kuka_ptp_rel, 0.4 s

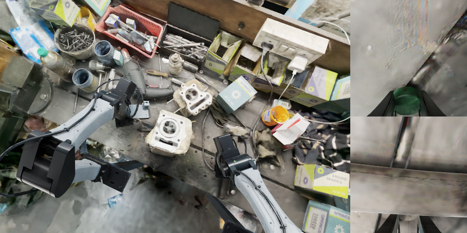R joints 43 105 62 -47 -1 114, 227 -100 13, 0 1 -100, -95 -31 0, 19. L joints 2 91 46 -45 0 58, 240 318 13, 0 0 -100, -83 -56 0, 23. Camera 184 74 844, 17 8 -98, 42 -91 0

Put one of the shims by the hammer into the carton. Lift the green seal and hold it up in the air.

R: PTP_REL {A1 -0.64, A2 -4.58, A3 9.18, A4 -11.09, A5 0.06, A6 1.13}
R: GRIP(5.1)
L: PTP_REL {A1 2.24, A2 -4.83, A3 8.85, A4 -11.22, A5 6.58, A6 3.09}
L: GRIP(11.9)
